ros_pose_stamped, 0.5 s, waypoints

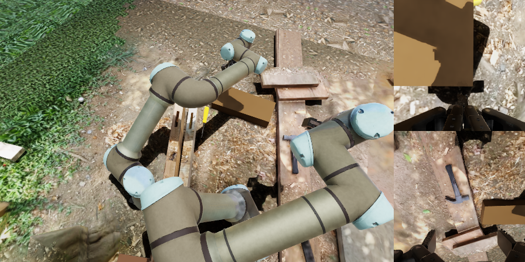R 376 -303 431, 49 1 -87, -2 100 0, 87. L 796 164 90, -8 20 -98, -1 98 20, 0. Camera -155 -88 1074, 47 23 -85, 43 -90 0
right_pose: {position: {x: 0.3763, y: -0.3029, z: 0.4306}, orientation: {x: -0.009, y: 0.967, z: 0.000, w: 0.253}}
right_gripper: {position: 0.0875}
left_pose: {position: {x: 0.7958, y: 0.1643, z: 0.0897}, orientation: {x: 0.009, y: -0.994, z: -0.103, w: 0.042}}
left_gripper: {position: 0.0000}

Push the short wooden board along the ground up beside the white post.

right_gripper: {position: 0.0876}
left_pose: {position: {x: 0.7945, y: 0.1636, z: 0.0699}, orientation: {x: 0.009, y: -0.994, z: -0.104, w: 0.043}}
